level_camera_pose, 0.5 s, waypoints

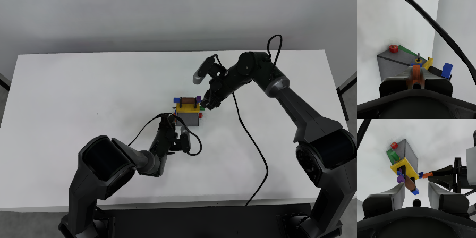R 75 724 363, -44 90 2, -47 -21 -86, 36. L -39 840 338, 23 49 84, -2 -86 50, 11. Camera 954, -2 93 38, 100 2 0
R519681341456590502453479414036 L490710335523549584498414550011

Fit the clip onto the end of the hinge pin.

R510685349451587502488496401036 L490710335524549584498414550000
